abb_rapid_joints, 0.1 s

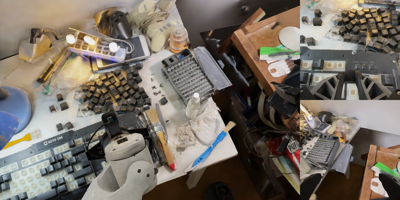R joints -105 -71 139 -113 -13 38 77, 353 -412 186, 75 28 -60, 36 -93 0, 82. L joints 75 -79 -40 -103 -74 38 81, 413 9 66, 58 2 -82, 2 -100 -1, 14. Camera 103 32 952, 37 -15 -91, -38 -93 0
T_ROB_R: MoveAbsJ [-104.8,-71.4,139.2,-113.4,-13.3,38.0,77.2], vmax, fine, tool0;
T_ROB_R: g_MoveTo 82.4;
T_ROB_L: MoveAbsJ [74.8,-79.0,-40.4,-103.1,-73.6,37.8,80.7], vmax, fine, tool0;
T_ROB_L: g_MoveTo 13.8;

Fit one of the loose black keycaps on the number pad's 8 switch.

T_ROB_L: MoveAbsJ [76.5,-80.0,-40.0,-103.8,-72.0,38.1,80.3], vmax, fine, tool0;
T_ROB_L: g_MoveTo 0.0;
